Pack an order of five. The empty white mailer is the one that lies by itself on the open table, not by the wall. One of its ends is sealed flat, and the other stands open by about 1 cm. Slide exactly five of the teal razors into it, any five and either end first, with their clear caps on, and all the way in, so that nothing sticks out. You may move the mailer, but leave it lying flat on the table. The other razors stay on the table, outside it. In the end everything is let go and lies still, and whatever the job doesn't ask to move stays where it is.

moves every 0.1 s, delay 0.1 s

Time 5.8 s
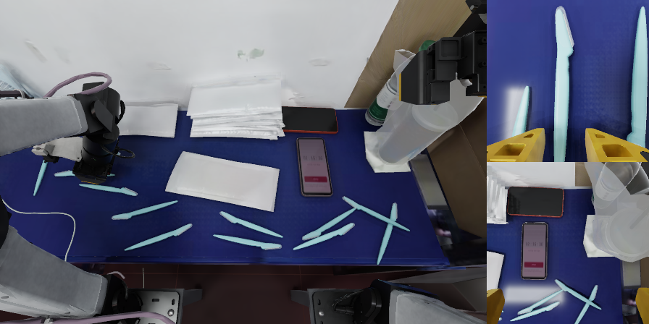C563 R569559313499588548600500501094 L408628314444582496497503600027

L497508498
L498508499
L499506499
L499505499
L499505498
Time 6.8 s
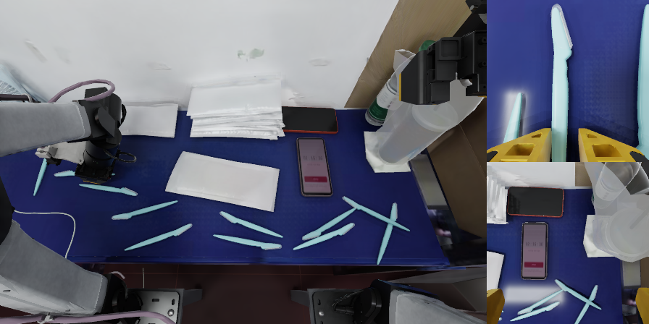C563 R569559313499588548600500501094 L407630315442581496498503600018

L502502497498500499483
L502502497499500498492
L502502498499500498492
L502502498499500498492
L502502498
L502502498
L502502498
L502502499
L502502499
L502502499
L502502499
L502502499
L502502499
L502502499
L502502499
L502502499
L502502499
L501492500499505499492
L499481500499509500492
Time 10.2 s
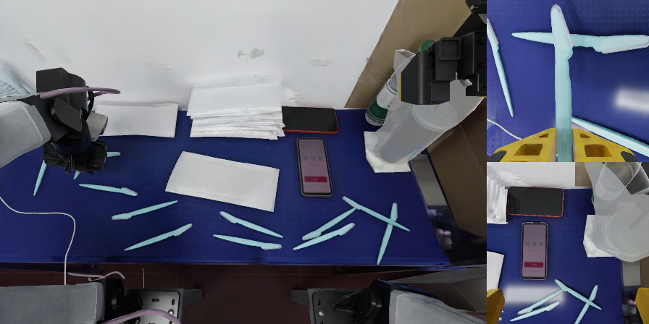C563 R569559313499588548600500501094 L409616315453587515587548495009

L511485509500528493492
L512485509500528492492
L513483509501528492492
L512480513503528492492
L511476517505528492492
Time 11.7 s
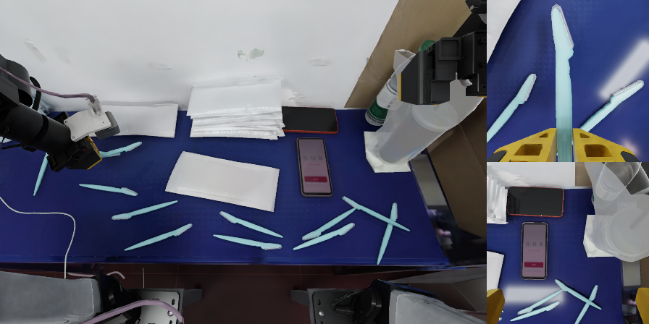C563 R569559313499588548600500501094 L421611317517597518556506417009

L509485516505527492492
L508485515506527491492
L508487515506527491492
L508488515506527491492
L508491516506526492492
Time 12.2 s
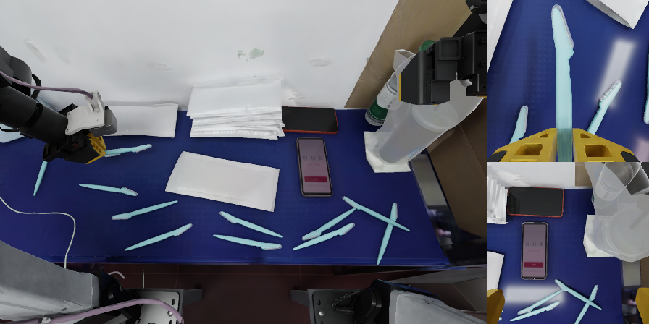C563 R569559313499588548600500501094 L425608319536593506528496404009

L509494516506524492492
L510500517507517494492
L510503517508511496492
L509504515507506498492
L509504515506504499492
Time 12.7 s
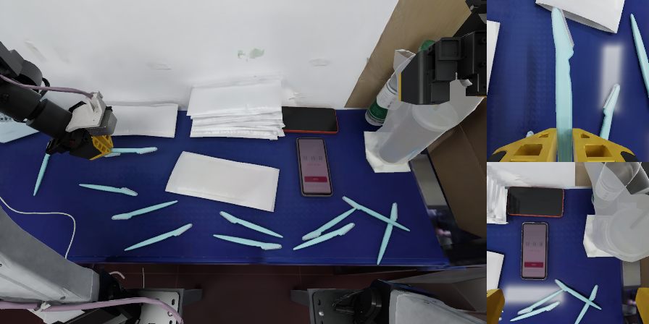C563 R569559313499588548600500501094 L427610321546589499508494401009

L509504511504503499492
L509505509503502499492
L509506508502502499492
L509507508502502499492
L509507507502502499492
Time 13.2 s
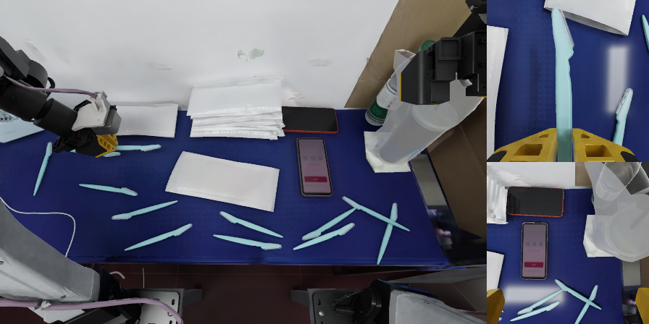C563 R569559313499588548600500501094 L429611323548588501507497400009

L509506507
L508503506
L507502505
L506501505
L506501505
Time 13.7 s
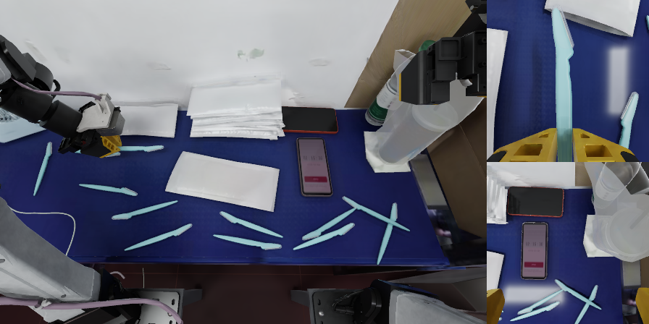C563 R569559313499588548600500501094 L430613324548587501506498400009

L505501505
L505501505
L505501505
L505501505
L505501505
L505500504
L503500502
L501500502
hold
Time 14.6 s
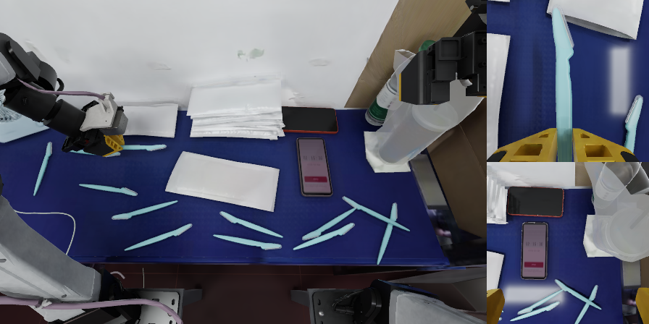C563 R569559313499588548600500501094 L431613325548587501505499400009

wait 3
L498508501501500498492
L496517500502501497492
L498525498502502496492
L500525496501503496492
L499520497501502497492
L500515498502502498492
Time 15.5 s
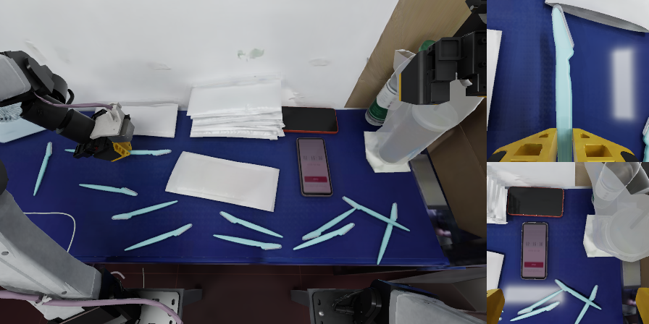C563 R569559313499588548600500501094 L432621325551586502503500400009

L501511499502503498492
L503508498501503498492
L503508499501503498492
L501505499
L501505499
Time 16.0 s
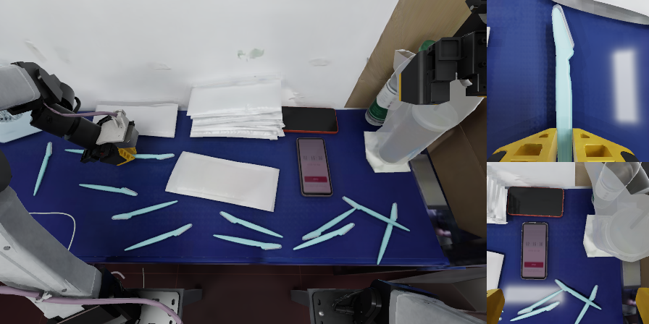C563 R569559313499588548600500501094 L432626325553585502502501400009

L502506499
L503507498501502499492
L503505498
L502502498
L501500499500501500492
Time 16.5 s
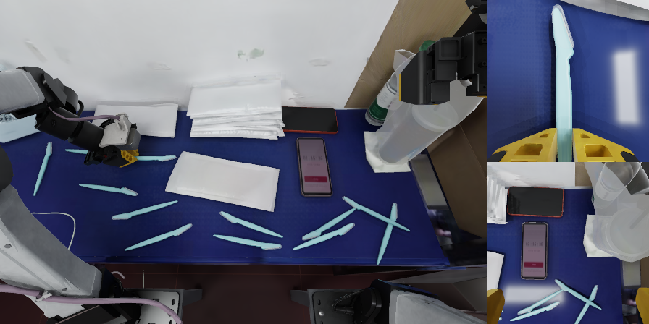C563 R569559313499588548600500501094 L433628325554584502502501400009

L500500499
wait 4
L503500500
L506500500501502499492
L510500499500503499492
L510500499501503499492
L507500500501503499492
L507499500
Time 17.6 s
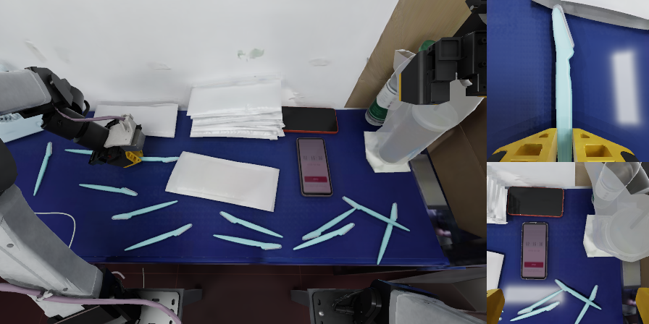C563 R569559313499588548600500501094 L436629325554584500499501400009

L507499501501502499492
L509499501501503498492
L507499500
L504499500
hold
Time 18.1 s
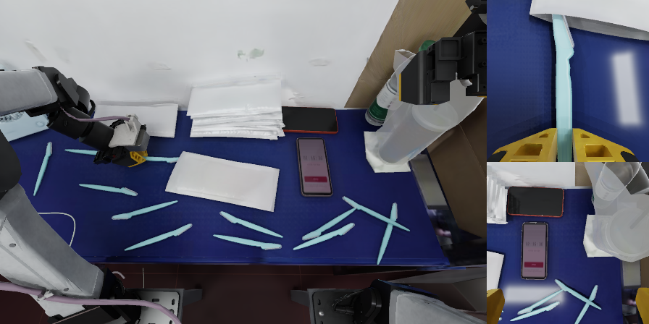C563 R569559313499588548600500501094 L438628325555583499496502400009

L501500500
L500501500499500500492
hold
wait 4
L508500501500501499492
L517500500499502498492
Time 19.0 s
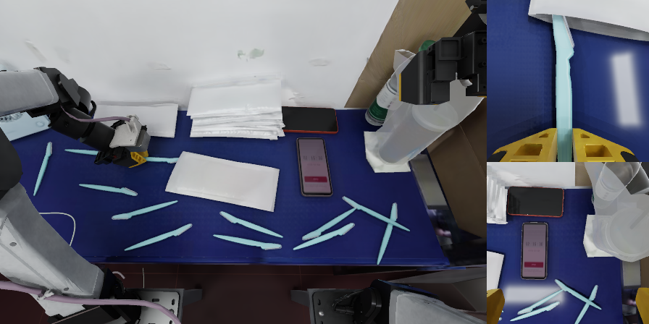C563 R569559313499588548600500501094 L439629325555583499496501400009

L524500500499504498492
L527501500500504497492
L529501499499505498492
L531501497499505498492
L529500498499505499492
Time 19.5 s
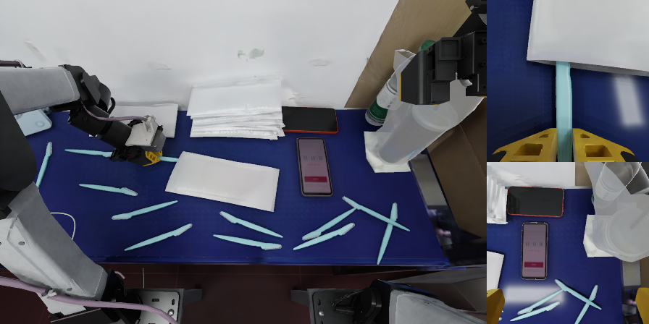C563 R569559313499588548600500501094 L449629326556582494487501401009

L526500498499504499492
L515499499
L507499499
L501499499499498499528
L500499499499498499528
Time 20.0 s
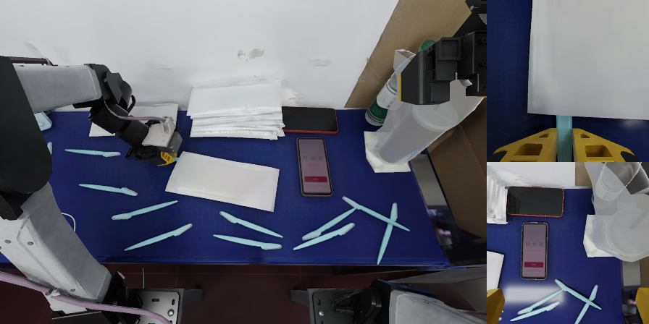C563 R569559313499588548600500501094 L456629325556582489480501402013

L500499500499498499519
hold
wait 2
L497489502497495500500
L493479502494491501500
L490467505491487501500
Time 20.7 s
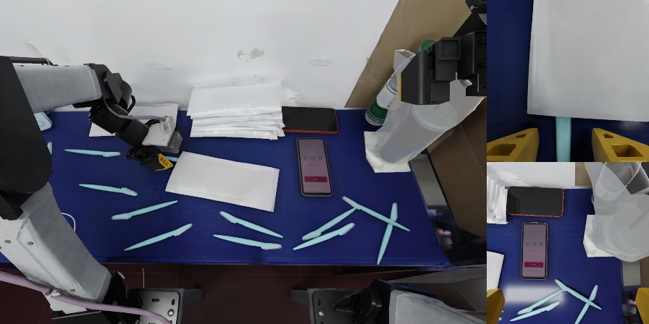C563 R569559313499588548600500501094 L457628325556582488482498402036

L488460509491484502500
L488469510482467506500
L492481508472453509500
L495488504463441511500
L495489503458435512500
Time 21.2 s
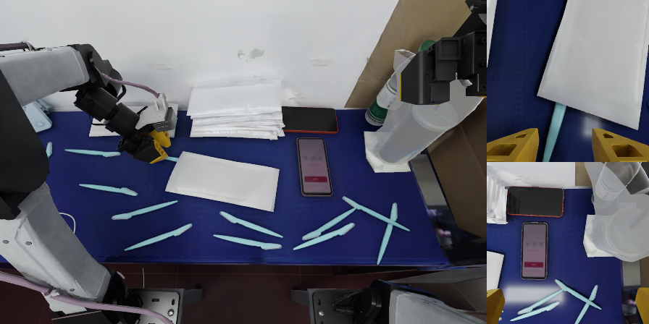C563 R569559313499588548600500501094 L455621326557581486515473405036

L495489503456432512500
L495489504455431513500
L481489505466448507500
L466488507476464502500
L467492508488479499500
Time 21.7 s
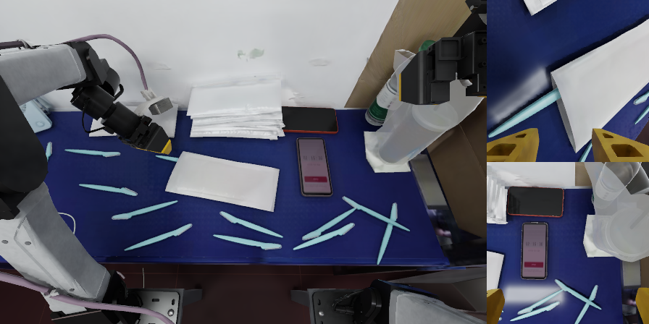C563 R569559313499588548600500501094 L452619326557581485573442464036

L467499508493487497500
L471499506494492496500
L473499507496494495500
L479499506499497497500
L490503505502499498500
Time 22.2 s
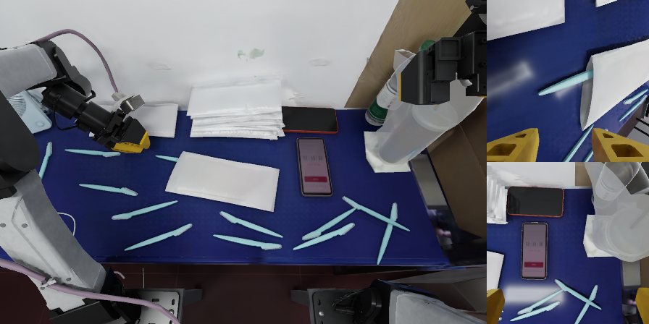C563 R569559313499588548600500501094 L439620328563576485575435487036

L499505505503500498500
L502508505502500498500
L502510503
L502508501
L503507500500500498500
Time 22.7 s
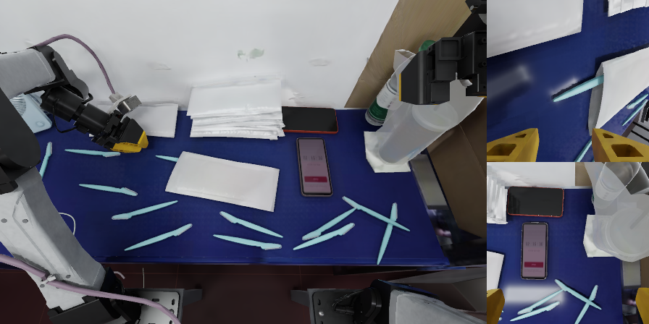C563 R569559313499588548600500501094 L438623329565575487574434488036

L505508499
L505508498
L505508497
L505507498
L504505498
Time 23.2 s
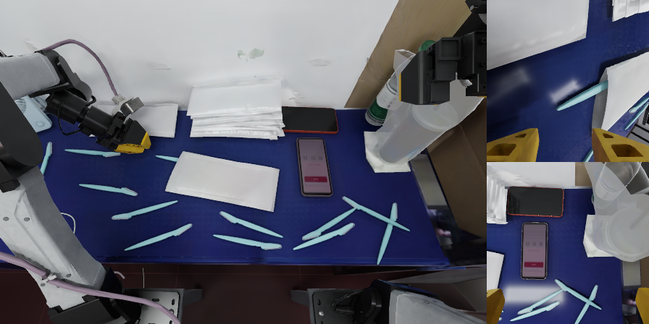C563 R569559313499588548600500501094 L439625330566574488573433487036

L503504497
L502503497
L502503497
L502503497
L502502498
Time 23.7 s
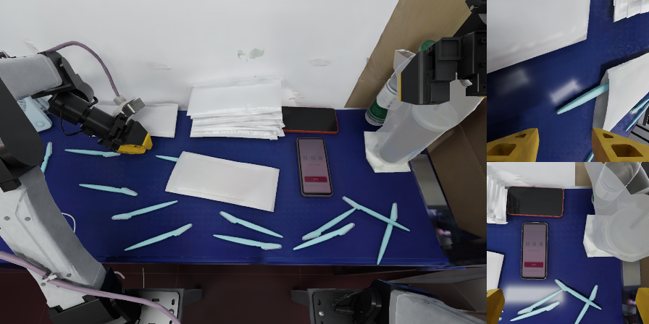C563 R569559313499588548600500501094 L439625330566574488573433487036

L501502498
L501502498
L501502498
L501502498
L501502499
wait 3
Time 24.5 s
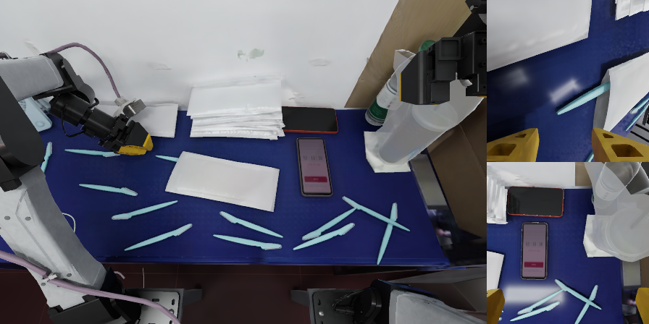C563 R569559313499588548600500501094 L440626330566574487573432487036

hold
L500496501501500500500
L500492501502500500500
L504496499503496500500
L509500497503492501500
L510498495503492501500
L509493496502494502500
L509495497501497501500
L509497498
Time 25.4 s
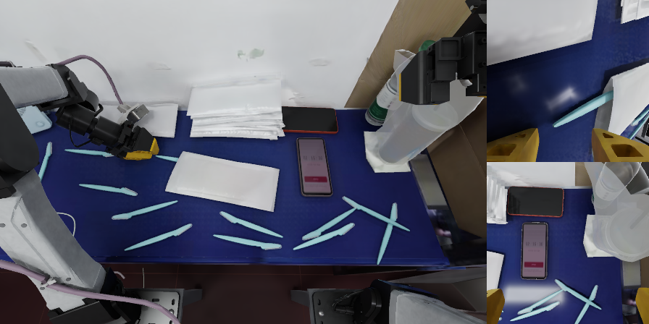C563 R569559313499588548600500501094 L443629328568573493573432492036

L513497497
L516497495
L518496494500501501500
L517496494
L515496494499500499500
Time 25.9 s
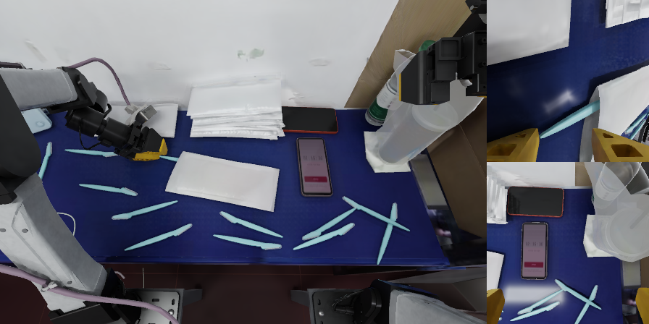C563 R569559313499588548600500501094 L449629328569572495572431492036

L514495494500500498500
L514494494500500497500
L515494494500501497500
L516494494500501497500
L516494495500501496500
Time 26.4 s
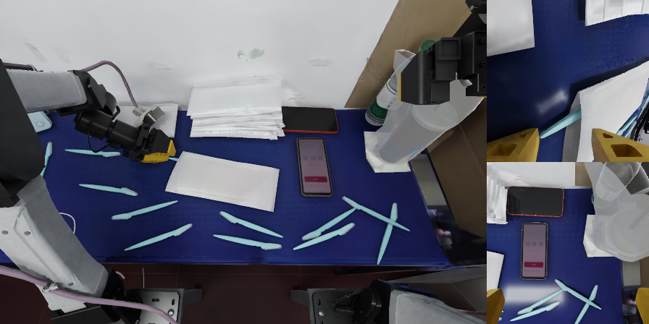C563 R569559313499588548600500501094 L454628327572569494569428494036

L515494495500501496500
L515494495501501496500
L510494497
L510495496
L509496496
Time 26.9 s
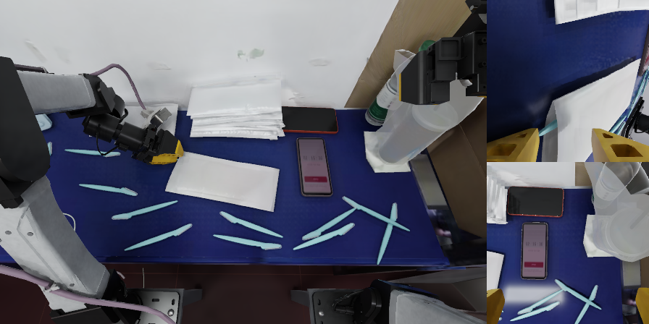C563 R569559313499588548600500501094 L459628326576565494564424494036

L508496496
L507496496
L508496496
L507496496
L505496497
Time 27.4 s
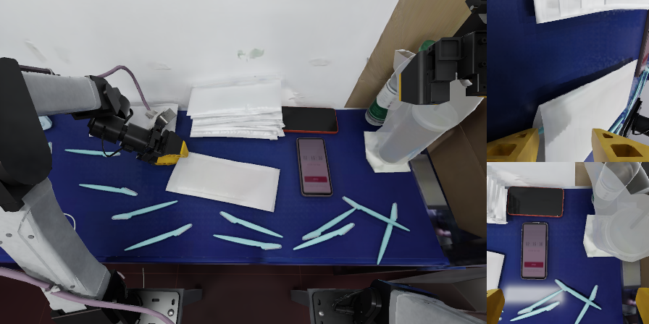C563 R569559313499588548600500501094 L463628325577564494564423494036

L502496498
L500498497500501502500
L501499496499501502500
L500499497
L500499497
L500499498
L499499498
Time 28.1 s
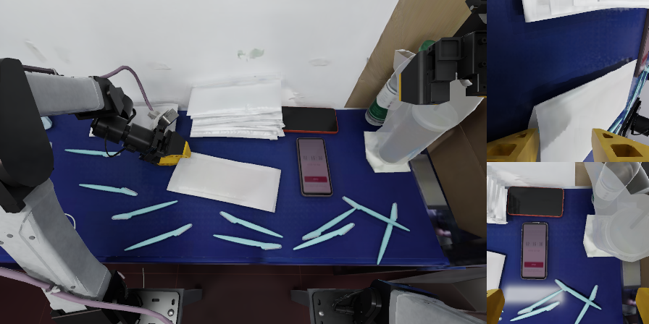C563 R569559313499588548600500501094 L464628325577564493564423494036

L499499498
L499499498
L499499498
L499499498
L499499498
L499500498
L499500498
L499500498
L499499498
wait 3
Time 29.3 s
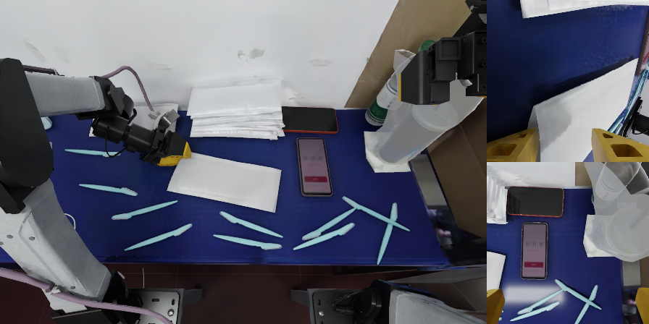C563 R569559313499588548600500501094 L464628324576565493564424494036

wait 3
L499499501
L499499501
L490498508502500501500
L482497513504500502500
L478495514505500502500
